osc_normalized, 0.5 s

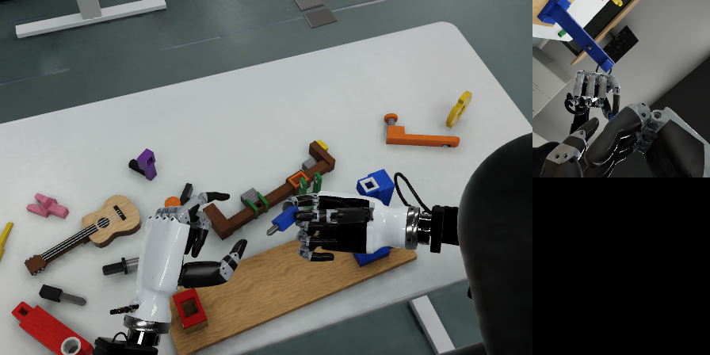R 341 46 251, 15 74 66, 68 41 -61, 14, tips -46 127 177, -52 166 196, -52 124 145, -72 130 134, -91 136 124. L 362 117 226, 12 -99 10, 73 16 67, 57, tips 51 102 185, 53 191 195, 55 125 144, 76 130 135, 96 133 126. Camera -14 172 858, 56 -15 -82, -26 -97 0

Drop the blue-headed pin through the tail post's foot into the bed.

[-0.083, -0.111, 0.122, -0.139, -0.112, 0.036, 1.00, 0.000, 0.000, 0.000, 0.000, 0.000, 0.000, 0.000, 0.000, 0.000, 0.000, 0.000, 0.000, 0.000, 0.000, 0.000, 0.030, 0.047, -0.044, 0.199, 0.015, -0.011, -0.33, 0.000, 0.000, 0.000, 0.000, 0.000, 0.000, 0.000, 0.000, 0.000, 0.000, 0.000, 0.000, 0.000, 0.000, 0.000]
